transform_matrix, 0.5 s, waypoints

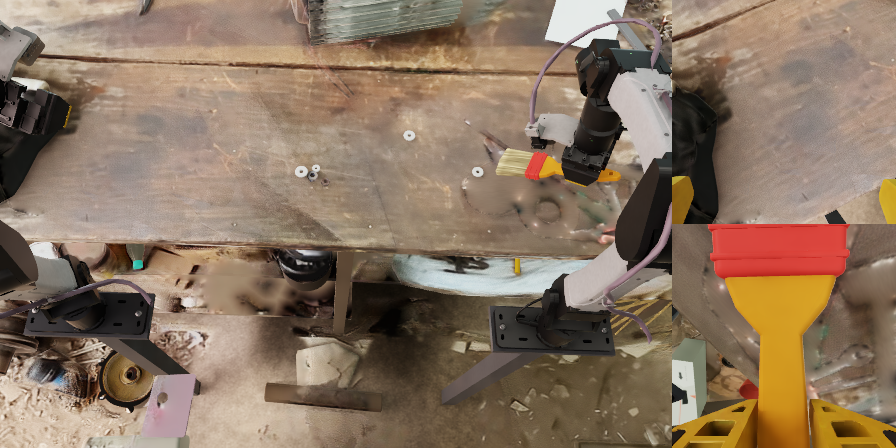R 251 -436 129, -9 -17 -98, 89 -45 -1, 24. L 269 449 252, 48 -25 -84, -42 -91 4, 94. Camera -253 -15 1011, 40 0 -92, 3 -100 2
right matrix: 0.440 0.894 -0.089 0.251 0.878 -0.449 -0.165 -0.436 -0.187 -0.005 -0.982 0.129; gripper: 0.024
left matrix: 0.772 -0.418 0.479 0.269 -0.334 -0.908 -0.254 0.449 0.541 0.036 -0.840 0.252; gripper: 0.094

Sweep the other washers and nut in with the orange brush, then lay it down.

right matrix: 0.427 0.897 -0.114 0.245 0.876 -0.441 -0.193 -0.448 -0.223 -0.018 -0.975 0.123; gripper: 0.000
left matrix: 0.772 -0.420 0.477 0.269 -0.339 -0.907 -0.251 0.448 0.538 0.032 -0.842 0.253
